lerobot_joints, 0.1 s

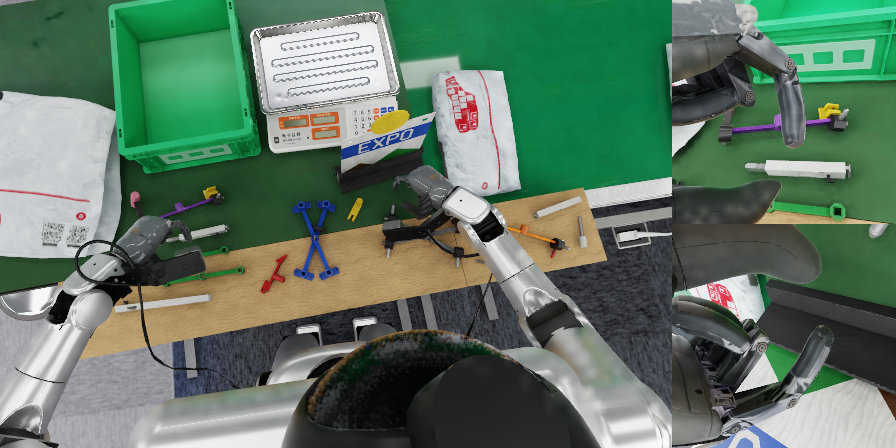R joints -21 -19 29 -78 74 16 -17, 411 -177 73, 15 14 -98, 93 30 19, 31, tips 68 136 108, 68 147 132, 26 100 80, 23 99 84, 8 124 87. L joints -8 51 -24 -108 -14 -24 5, 330 288 186, 0 -41 -91, -98 19 -8, 21, tips 39 -135 109, 22 -135 145, -11 -109 87, -17 -111 85, -26 -133 88. Camera 155 10 1008, 22 -3 -98, -13 -99 0
{"right_j1.pos": -20.6, "right_j2.pos": -19.4, "right_j3.pos": 29.2, "right_j4.pos": -78.4, "right_j5.pos": 74.1, "right_j6.pos": 16.4, "right_j7.pos": -17.4, "right_grip.pos": 30, "right_thumb_x.pos": 67.6, "right_thumb_y.pos": 136.1, "right_thumb_z.pos": 107.6, "right_index_x.pos": 68.0, "right_index_y.pos": 147.5, "right_index_z.pos": 132.2, "right_middle_x.pos": 26.1, "right_middle_y.pos": 100.4, "right_middle_z.pos": 80.5, "right_ring_x.pos": 22.5, "right_ring_y.pos": 98.8, "right_ring_z.pos": 83.9, "right_little_x.pos": 8.4, "right_little_y.pos": 124.1, "right_little_z.pos": 87.4, "left_j1.pos": -8.3, "left_j2.pos": 51.1, "left_j3.pos": -24.0, "left_j4.pos": -108.1, "left_j5.pos": -14.5, "left_j6.pos": -24.0, "left_j7.pos": 4.7, "left_grip.pos": 19, "left_thumb_x.pos": 38.8, "left_thumb_y.pos": -134.5, "left_thumb_z.pos": 108.8, "left_index_x.pos": 22.2, "left_index_y.pos": -134.7, "left_index_z.pos": 144.5, "left_middle_x.pos": -11.1, "left_middle_y.pos": -108.8, "left_middle_z.pos": 86.6, "left_ring_x.pos": -17.2, "left_ring_y.pos": -111.3, "left_ring_z.pos": 84.9, "left_little_x.pos": -26.2, "left_little_y.pos": -132.7, "left_little_z.pos": 88.1}

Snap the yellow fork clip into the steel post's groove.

{"right_j1.pos": -29.0, "right_j2.pos": -13.9, "right_j3.pos": 38.7, "right_j4.pos": -68.1, "right_j5.pos": 72.3, "right_j6.pos": 15.7, "right_j7.pos": -17.0, "right_grip.pos": 28, "right_thumb_x.pos": 67.6, "right_thumb_y.pos": 136.0, "right_thumb_z.pos": 107.6, "right_index_x.pos": 68.0, "right_index_y.pos": 147.5, "right_index_z.pos": 132.2, "right_middle_x.pos": 26.1, "right_middle_y.pos": 100.4, "right_middle_z.pos": 80.5, "right_ring_x.pos": 22.5, "right_ring_y.pos": 98.8, "right_ring_z.pos": 83.9, "right_little_x.pos": 8.3, "right_little_y.pos": 124.1, "right_little_z.pos": 87.4, "left_j1.pos": -6.9, "left_j2.pos": 52.0, "left_j3.pos": -22.5, "left_j4.pos": -108.2, "left_j5.pos": -12.8, "left_j6.pos": -23.4, "left_j7.pos": 5.1, "left_grip.pos": 23, "left_thumb_x.pos": 38.7, "left_thumb_y.pos": -134.7, "left_thumb_z.pos": 108.5, "left_index_x.pos": 22.1, "left_index_y.pos": -134.0, "left_index_z.pos": 144.2, "left_middle_x.pos": -11.1, "left_middle_y.pos": -108.8, "left_middle_z.pos": 86.6, "left_ring_x.pos": -17.2, "left_ring_y.pos": -111.3, "left_ring_z.pos": 84.9, "left_little_x.pos": -26.2, "left_little_y.pos": -132.7, "left_little_z.pos": 88.1}
